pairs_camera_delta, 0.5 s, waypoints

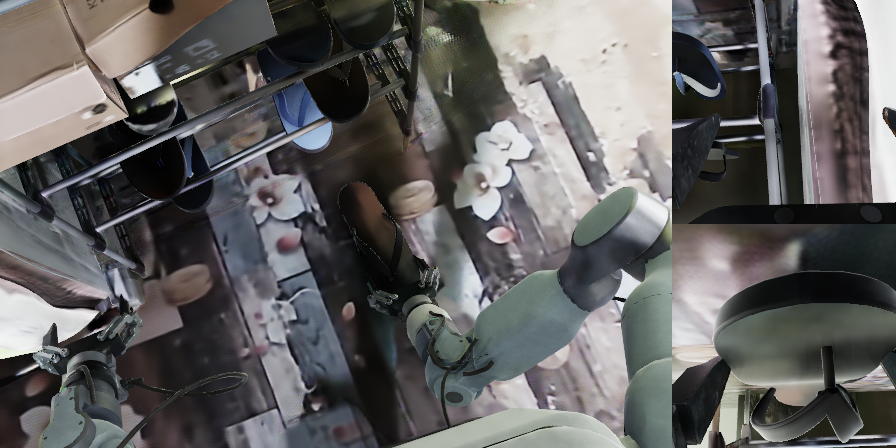R 104 80 1319, -29 -51 81, -92 40 -8, 91. L -359 124 1017, -29 -48 83, -91 39 -9, 101. Camera 1339, 0 -23 -97

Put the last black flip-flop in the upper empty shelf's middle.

R: position x=-70 y=-26 z=-181 rotation rx=+0.6 ry=-3.2 rz=-5.6 grip=-41 | L: position x=+0 y=+0 z=+0 grip=+1
